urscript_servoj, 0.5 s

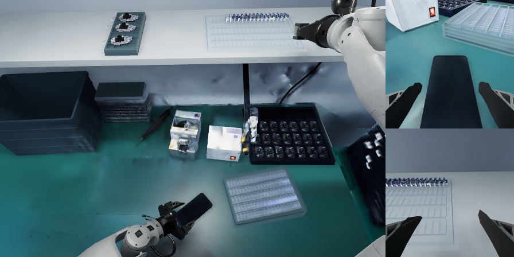R joints -124 58 125 -55 137 42 -6, 681 -328 619, 88 0 -47, 0 -100 0, 81. L joints 86 -30 -34 -117 -39 10 4, 329 41 40, 54 -66 -53, -78 -63 0, 81. Camera 67 6 995, 58 1 -82, 0 -100 -2
servoj([-2.1613, 1.0082, 2.1862, -0.9621, 2.3884, 0.7248, -0.1052]) # right
rq_move(4) # right
servoj([1.4974, -0.5197, -0.5893, -2.0506, -0.6792, 0.1675, 0.0781]) # left
rq_move(4) # left

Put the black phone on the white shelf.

rq_move(1) # right
servoj([1.4876, -0.5695, -0.5729, -2.0061, -0.6547, 0.1710, 0.0765]) # left
rq_move(0) # left
